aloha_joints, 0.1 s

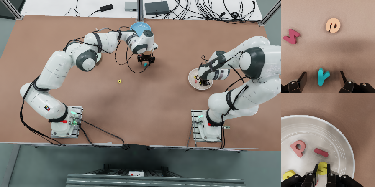R joints -6 -3 10 -170 3 164 78, 291 -509 24, -9 0 -100, -97 -22 9, 20. L joints -36 60 -21 -69 20 123 -55, 469 -59 13, -1 1 -100, -10 -100 0, 69. Camera -290 -19 1198, 38 0 -93, 2 -100 1
[-0.632, 1.038, -0.374, -1.196, 0.352, 2.143, -0.955, 0.78, -0.105, -0.049, 0.172, -2.973, 0.047, 2.856, 1.366, 0.22]

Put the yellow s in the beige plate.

[-0.632, 1.038, -0.374, -1.196, 0.352, 2.143, -0.955, 0.78, -0.103, -0.059, 0.173, -2.980, 0.049, 2.856, 1.367, 0.00]
